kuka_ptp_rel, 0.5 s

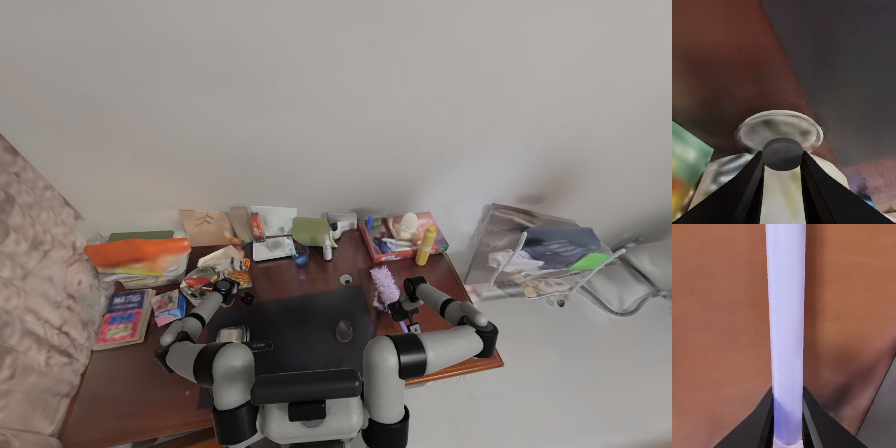R joints -46 66 -66 -95 -96 -56 -12, 344 -314 65, 0 1 -100, -26 97 1, 16. L joints -36 48 -48 -75 -50 4 -64, 488 401 32, 9 35 -93, -95 30 2, 23. Camera -111 -49 1178, 65 -3 -76, -6 -100 -1

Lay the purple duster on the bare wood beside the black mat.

R: PTP_REL {A1 5.90, A2 -2.71, A3 5.73, A4 15.99, A5 -21.47, A6 4.02, A7 22.06}
R: GRIP(0.0)
L: PTP_REL {A1 0.47, A2 -1.11, A3 0.67, A4 1.88, A5 -0.91, A6 -0.48, A7 0.86}
L: GRIP(36.9)
